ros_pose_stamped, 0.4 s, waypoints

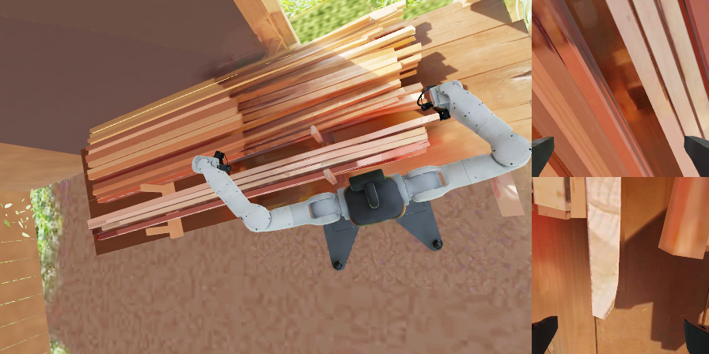R 322 -402 222, 2 -11 -99, 100 -2 2, 80. L 329 655 390, 12 18 -98, -91 42 -4, 80. Camera -20 9 1797, 16 29 -94, -23 -92 -32
right_pose: {position: {x: 0.3217, y: -0.4017, z: 0.2221}, orientation: {x: 0.712, y: 0.700, z: -0.034, w: 0.047}}
right_gripper: {position: 0.0796}
left_pose: {position: {x: 0.3294, y: 0.6550, z: 0.3904}, orientation: {x: -0.537, y: 0.836, z: 0.043, w: 0.100}}
left_gripper: {position: 0.0796}

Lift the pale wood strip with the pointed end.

right_pose: {position: {x: 0.3038, y: -0.3863, z: 0.1800}, orientation: {x: 0.702, y: 0.707, z: -0.062, w: 0.058}}
left_pose: {position: {x: 0.3294, y: 0.6553, z: 0.3906}, orientation: {x: -0.537, y: 0.836, z: 0.043, w: 0.100}}
